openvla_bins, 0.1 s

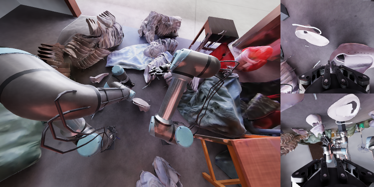R 103 -191 792, -88 38 -28, 48 72 -51, 29. L -97 -71 859, 19 29 94, -95 -18 25, 7. Camera 953, 3 -36 -93

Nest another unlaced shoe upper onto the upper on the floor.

128 128 128 128 128 128 87 128 130 132 128 128 128 1
